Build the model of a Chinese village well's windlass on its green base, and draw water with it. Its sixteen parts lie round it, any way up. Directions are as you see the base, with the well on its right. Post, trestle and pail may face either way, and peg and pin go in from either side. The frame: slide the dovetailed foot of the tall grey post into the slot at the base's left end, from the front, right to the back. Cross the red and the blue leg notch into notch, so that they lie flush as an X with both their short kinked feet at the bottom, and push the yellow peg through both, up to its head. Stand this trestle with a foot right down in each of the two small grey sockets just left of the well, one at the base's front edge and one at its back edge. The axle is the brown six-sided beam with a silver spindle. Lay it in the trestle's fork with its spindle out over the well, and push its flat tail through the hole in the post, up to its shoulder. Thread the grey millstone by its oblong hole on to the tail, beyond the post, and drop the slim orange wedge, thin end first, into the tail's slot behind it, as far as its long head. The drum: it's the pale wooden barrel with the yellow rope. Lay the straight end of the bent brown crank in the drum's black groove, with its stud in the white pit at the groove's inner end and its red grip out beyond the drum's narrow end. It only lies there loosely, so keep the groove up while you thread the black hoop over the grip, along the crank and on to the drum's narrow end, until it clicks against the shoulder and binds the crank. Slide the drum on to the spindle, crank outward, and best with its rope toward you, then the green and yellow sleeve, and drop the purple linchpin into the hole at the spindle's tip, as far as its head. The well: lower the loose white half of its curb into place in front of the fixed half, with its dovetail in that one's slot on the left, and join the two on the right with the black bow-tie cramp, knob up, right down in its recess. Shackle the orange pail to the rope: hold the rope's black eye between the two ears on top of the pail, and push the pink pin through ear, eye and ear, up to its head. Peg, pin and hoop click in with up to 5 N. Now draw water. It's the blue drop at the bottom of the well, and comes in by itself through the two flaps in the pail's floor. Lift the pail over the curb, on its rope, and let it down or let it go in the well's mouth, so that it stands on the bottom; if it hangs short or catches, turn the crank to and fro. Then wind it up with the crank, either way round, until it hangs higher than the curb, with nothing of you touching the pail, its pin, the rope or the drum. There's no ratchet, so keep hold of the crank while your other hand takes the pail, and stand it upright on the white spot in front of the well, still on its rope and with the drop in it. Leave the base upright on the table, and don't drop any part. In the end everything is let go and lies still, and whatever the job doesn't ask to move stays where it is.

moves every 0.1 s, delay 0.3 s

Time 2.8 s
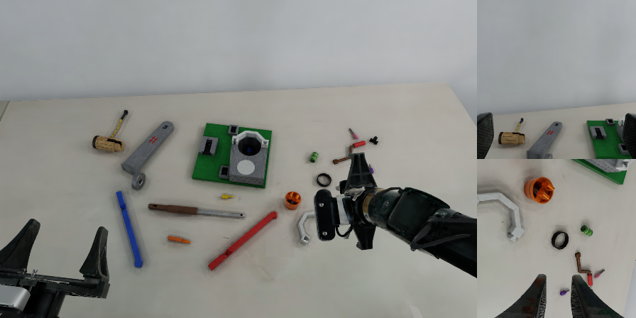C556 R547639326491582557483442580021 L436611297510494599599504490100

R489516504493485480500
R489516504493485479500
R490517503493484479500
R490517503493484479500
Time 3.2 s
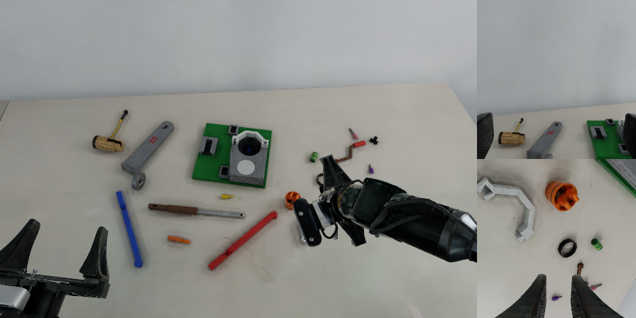C556 R543645327500587550459455579021 L436611297510494599599504490100

R491518503493484479500
R491520503493485480500
R491522502494485480500
R493523502494486482500
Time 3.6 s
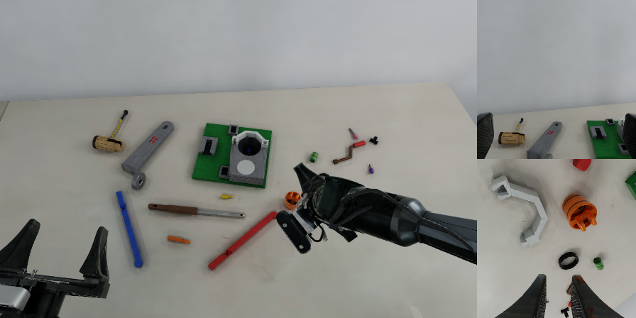C556 R539651327510589545440469574021 L436611297510494599599504490100

R495522503495488484500
R497519503497491487500
R499512503498494491500
R500510503499496494500
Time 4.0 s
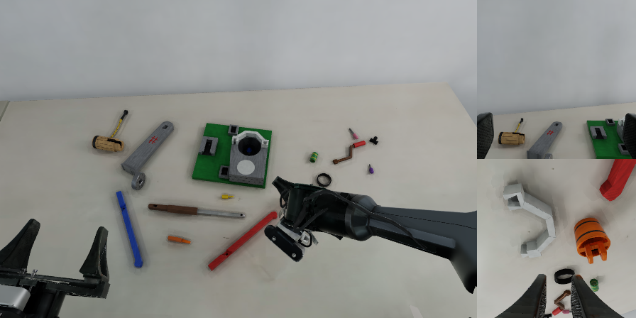C556 R535660327521589541423489563021 L436611297510494599599504490100

R501509503499497496500
R501509502500498496500
R500509502500498497500
R499510502
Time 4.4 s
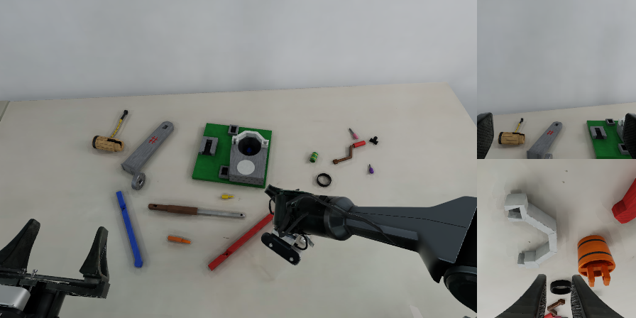C556 R535664327525588540420496559021 L436611297510494599599504490100

R499510502500498498500
R500510502
R500506501
R501504500
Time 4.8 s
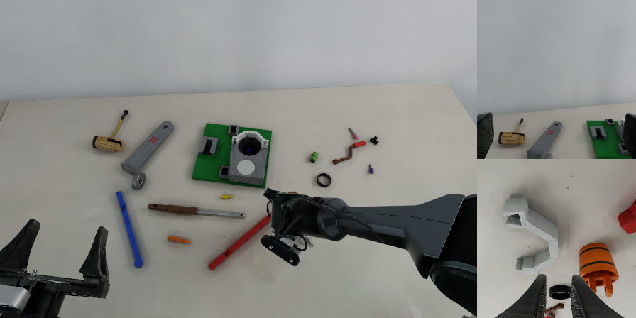C556 R535666328526588541418498558021 L436611297510494599599504490100

R502503500
R502503500
R502503499
R502503499
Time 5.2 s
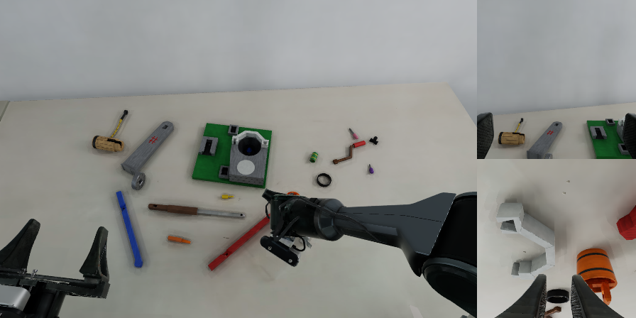C556 R534668328526587541418498557021 L436611297510494599599504490100

R502502499
hold
hold
hold
hold
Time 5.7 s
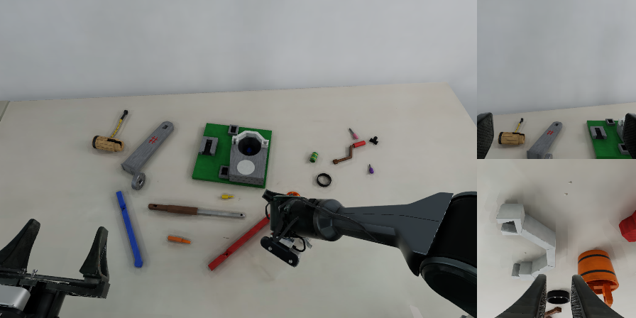C556 R535668328527587541418498557021 L436611297510494599599504490100

R503506500
R506512500499499500500
R508514500
R506511501
R505509503
R504508504
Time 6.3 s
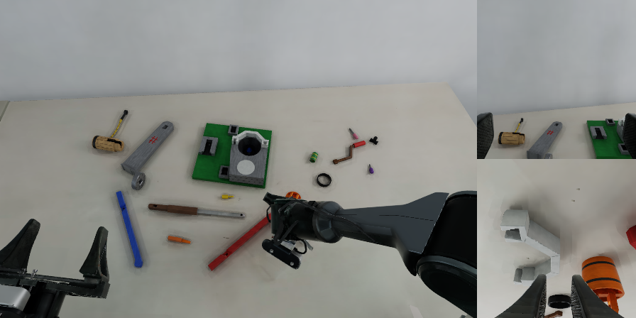C556 R536671328527587541417499556021 L436611297510494599599504490100

R504508505
R504508505
R504507505
R504506504
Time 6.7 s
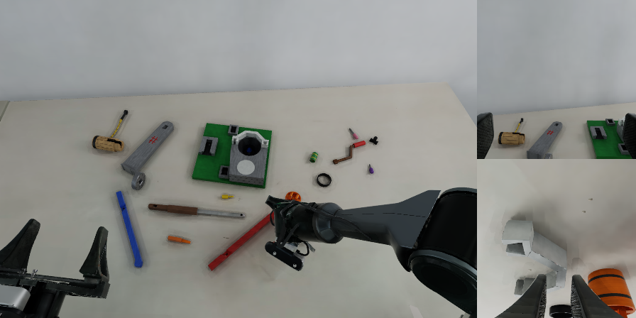C556 R537674328526587541416500555021 L436611297510494599599504490100

R503503503
R502501502
R502500502
R502500502
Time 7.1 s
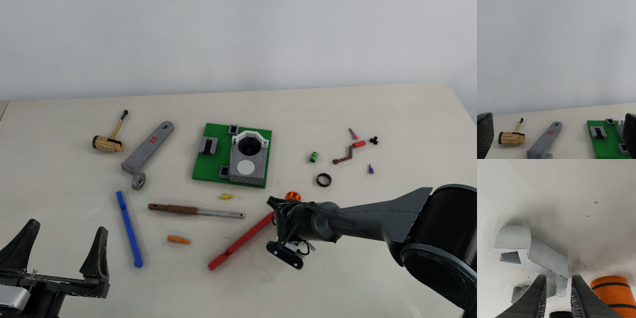C556 R538676329526587541416499555021 L436611297510494599599504490100

R502500502
hold
hold
hold
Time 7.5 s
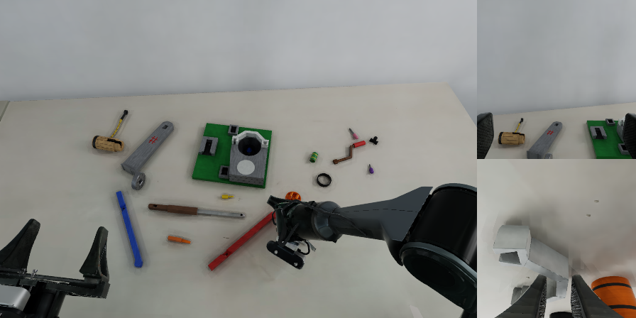C556 R538676329526588541417499555021 L436611297510494599599504490100

hold
R500500500500500500479
R500500500500500500479
R500500500500500500493
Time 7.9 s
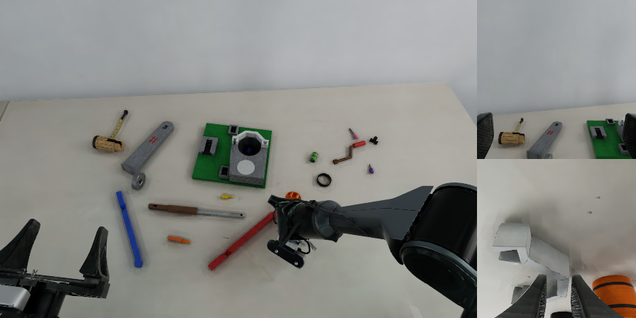C556 R538677330526588541417499556021 L436611297510495599599504490100

R500500500500500500493
R500500500500500500493
hold
hold
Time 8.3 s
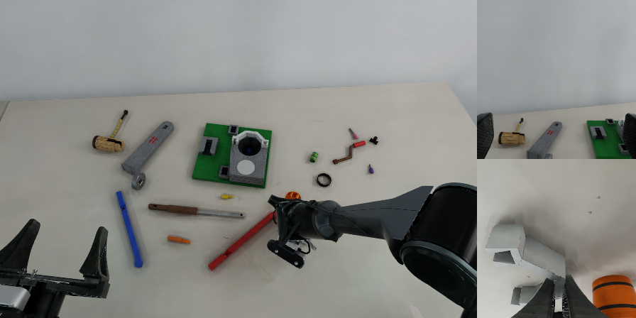C556 R538677330526588541417499556007 L436611297510495599599504490100

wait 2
R500490500
R501480500500501500493
R502466500501506501494
R503456500501511503494
R503462499501517506493
R503472496501521509493
R503484495500523509493
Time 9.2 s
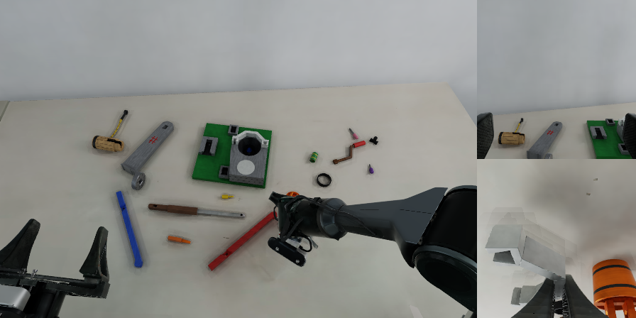C556 R539671330527588540418499558007 L436611297510495599599504490100

R502490495501525510494
R501494496501526509493
R501495496502526509494
R500496497501526509494
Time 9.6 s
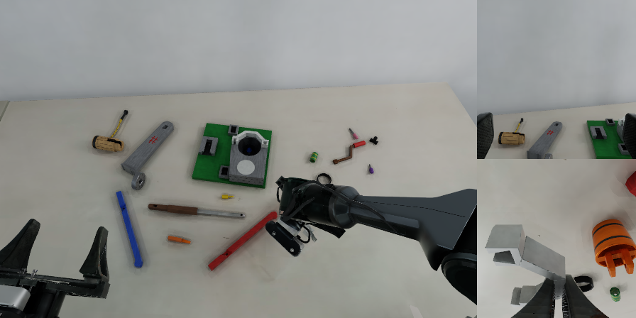C556 R540664329528590534433493574007 L436611297510495599599504490100

R500498496501526509494
R499499496501526508494
R499500495501526508494
R498500496500526508494
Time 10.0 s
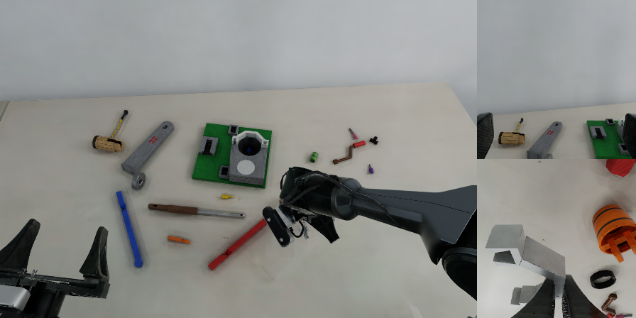C556 R541663328528592527459486590007 L436611297510495599599504490100

R498499496500526508494
R497499496500526507494
R497499495500526507494
R496499495499526507494
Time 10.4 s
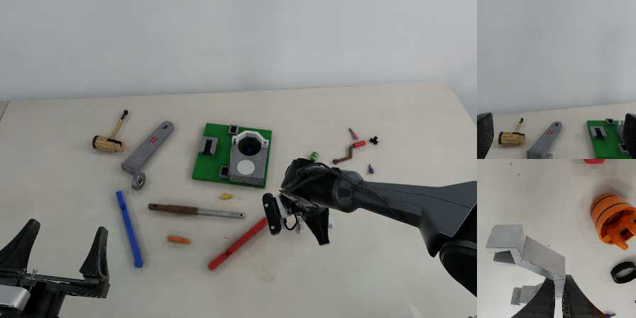C556 R541664327527594521483483597007 L436611297510495599599504490100

R496499496499526507494
R495498496499526506494
R495498496499526506494
R495498496499526506494
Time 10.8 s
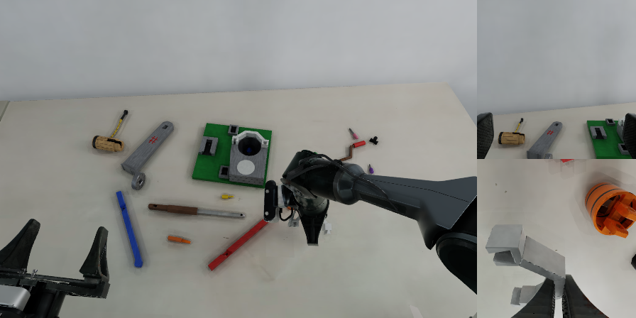C556 R541664326525596514512483598007 L436611297510495599599504490100

R494498496499526506494
R493498496499526506494
R493497496498526505494
R492497496498526505494
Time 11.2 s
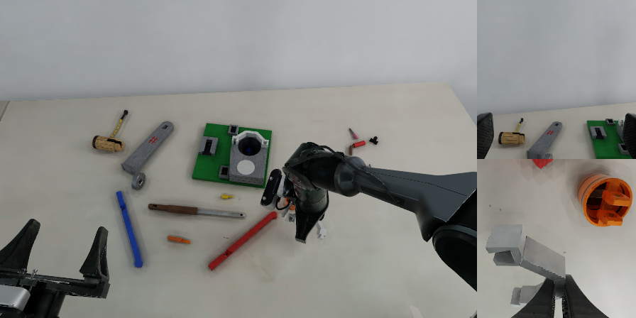C556 R540664325522597506539485591007 L436611297510495599599504490100

R492497496497526505494
R492496497497526505494
R491496497497526505494
R490495498497526505494
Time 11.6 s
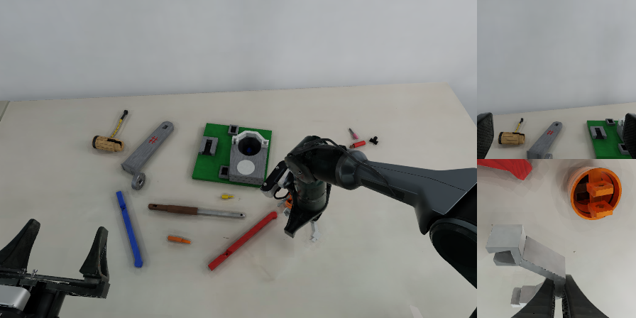C556 R539664324518598499566489574007 L436611297510495599599504490100

R489495499497526505494
R489495501497526505494
R488494502498526505494
R486494505498526504494
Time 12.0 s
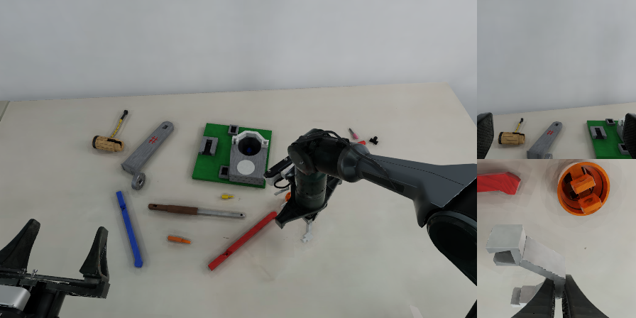C556 R537664324513599493583493556007 L436611297510495599599504490100

R485493507498526504494
R484493510499526504494
R484493511499526505494
R483492514499526505494
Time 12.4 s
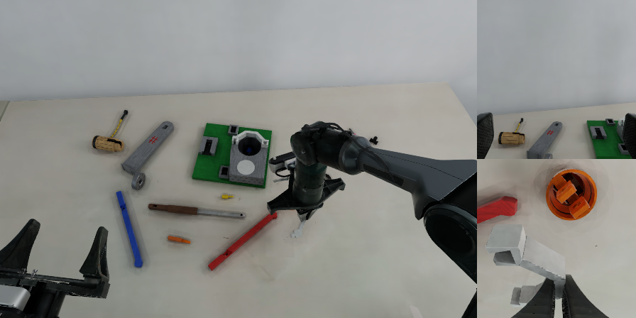C556 R535663325507599488595497530007 L436611297510495599599504490100

R483492515499526505494
R482491517500526505494
R482491518500525505494
R482491520500525505494
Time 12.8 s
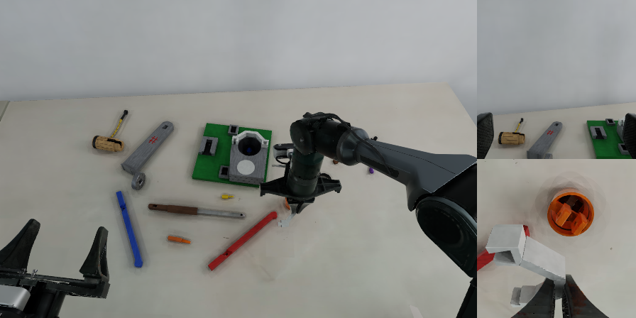C556 R530662330499599487600501499007 L436611297510495599599504490100

R482491521500526506494
R482490520499526506494
R482489520499526506494
R482489521499525507494
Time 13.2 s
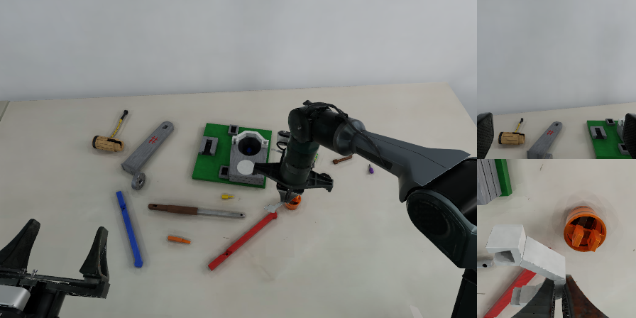C556 R525661335492599489597505475007 L436611297510495599599504490100

R483489520498525507494
R483489520498525507494
R483488521498525507494
R483487521497525508494
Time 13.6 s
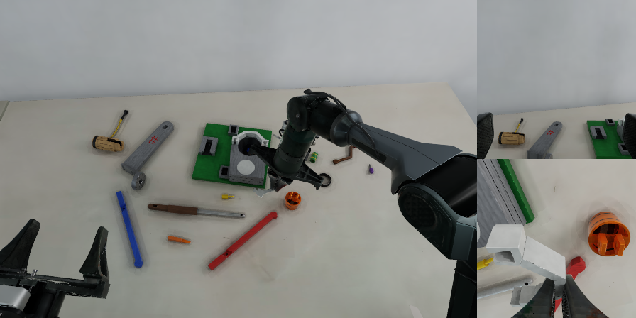C556 R520659341485599492585509448007 L436611297510495599599504490100

R484487520497525508494
R484486520496525508494
R484486520496525508494
R485486520496524509494
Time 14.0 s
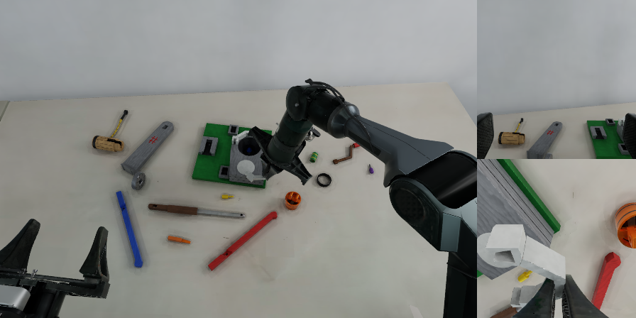C556 R515657348476597495564511424007 L436611297510495599599504490100

R485486519495524509494
R486485519495524509494
R486484519494524510494
R486484519494523510494
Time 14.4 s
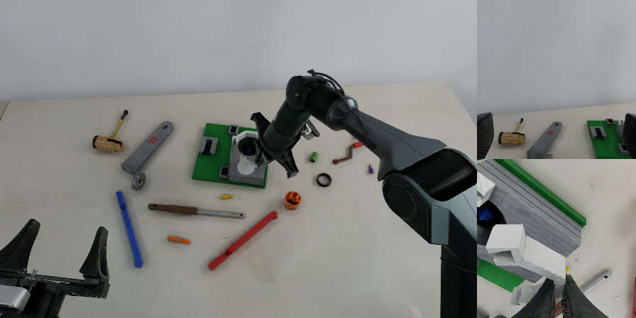C556 R511655354469595498541511409007 L436611297510495599599504490100

R486485519494523510494
R486488519493523511494
R486491518493523511494
R488500517494519510494
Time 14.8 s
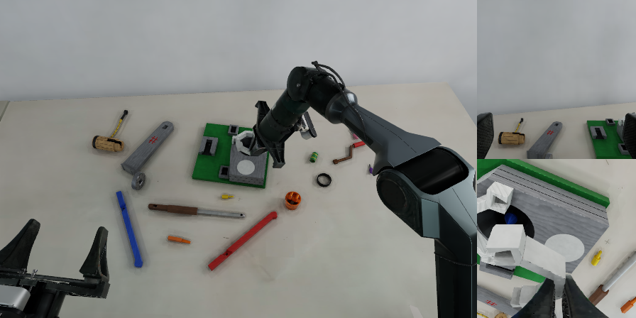C556 R508652360462593501517508402007 L436611297510495599599504490100

R490506514496515508494
R492508511498511507494
R493506508499508505494
R495505505499505504494
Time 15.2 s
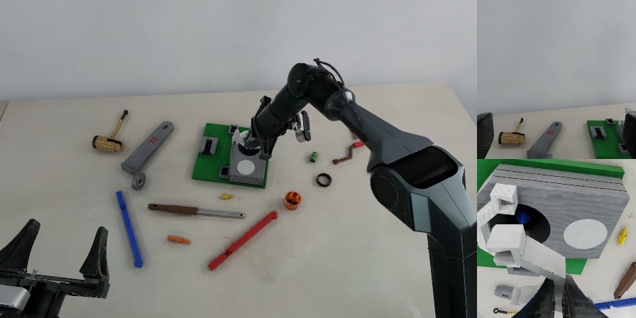C556 R505653365456590503493500400007 L436611297510495599599504490100

R496505502499503503494
R497505501499502503494
R497505500
R497505500
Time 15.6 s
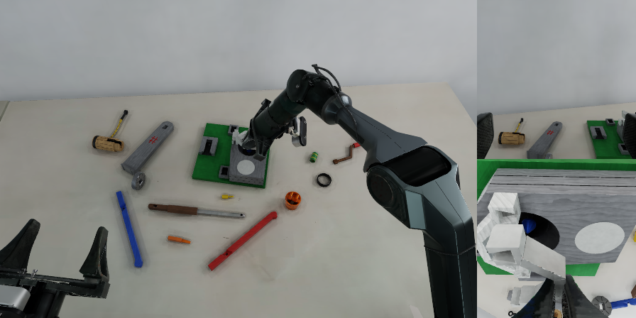C556 R503657367453588505486498401007 L436611297510495599599504490100

R497503501
R496500501
R496498501
R497497500
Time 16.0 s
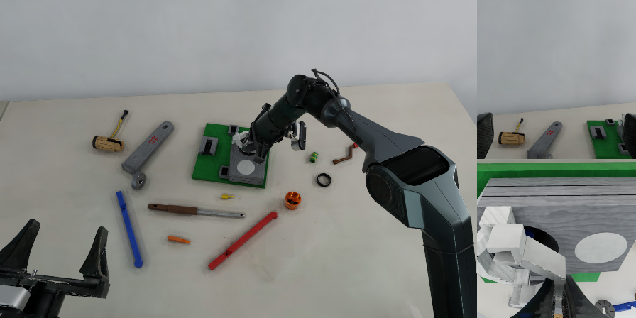C556 R504660367453588505484497401007 L436611297510495599599504490100

R497497500
R497497500
R497497500
R497497500
R498498500
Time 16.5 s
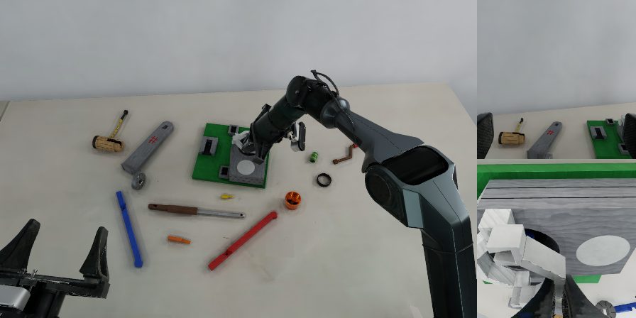C556 R503660367452588505484497401007 L436611297510495599599504490100

R499498500
hold
hold
hold
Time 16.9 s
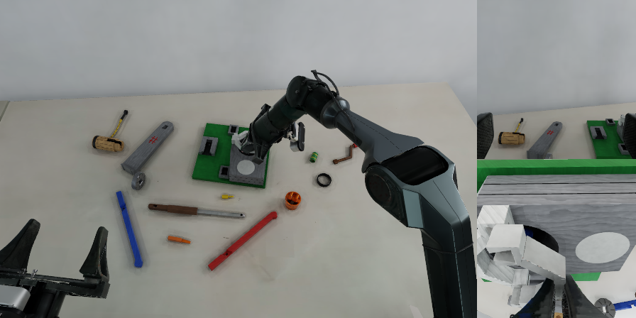C556 R503660367451587505484497401007 L436611297510495599599504490100

R498499498
R497499495501499500494
R497498495
R497497494502498499494
R497497495
R497497496
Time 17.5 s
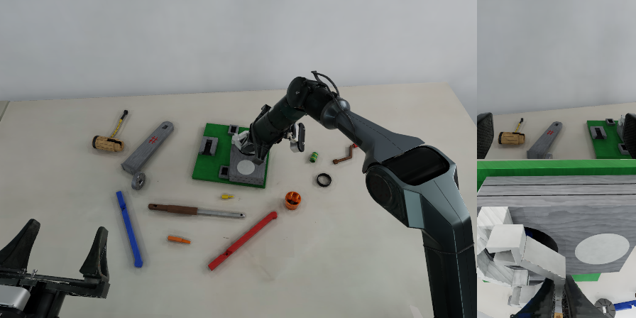C556 R503660367451587505484497401007 L436611297510495599599504490100

R498496498
R498496499
R498496500
R498496499
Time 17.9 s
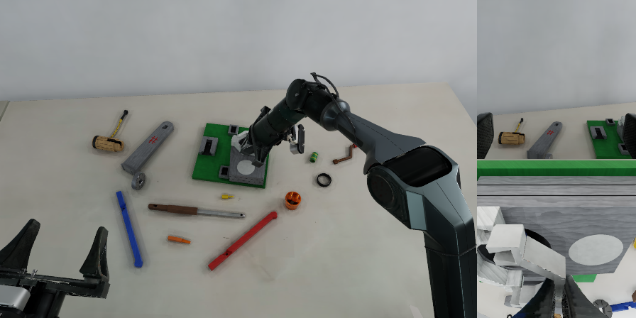C556 R503660366451587505485497401007 L436611297510495599599504490100

R499497500
R500497500
R500499501
hold
hold
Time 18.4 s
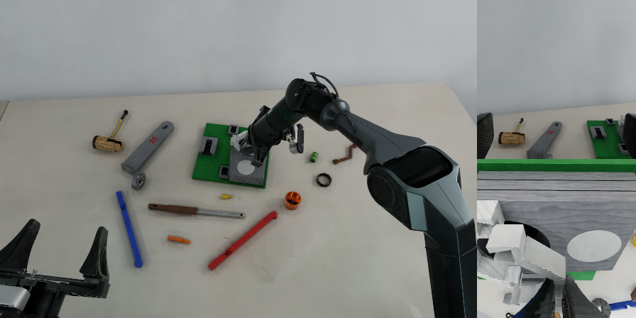C556 R502660365451587505485498401007 L436611297510495599599504490100

hold
R501502501
R502504502500501501494
R502505502
R502506502
R501507500
R500508499
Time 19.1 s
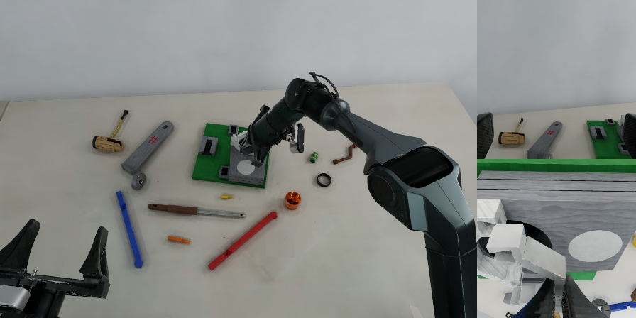C556 R502660366452587506486499401007 L436611297510495599599504490100

R501511499
R501513500
R501512499
R501514499
